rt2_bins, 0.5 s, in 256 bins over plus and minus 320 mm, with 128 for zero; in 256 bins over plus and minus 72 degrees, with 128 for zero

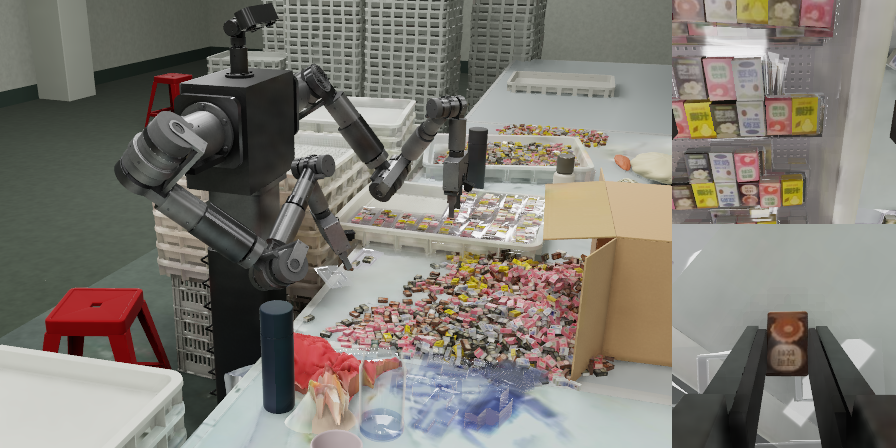R 237 116 53, 33 24 -91, 59 -81 -1, 15. L 462 417 137, 2 -3 -100, 1 -100 3, 80. Camera 862 -1677 857, -32 88 -34, 94 34 0

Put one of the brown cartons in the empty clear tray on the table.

0 121 127 120 127 130 130 221 128 128 128 128 128 128 0
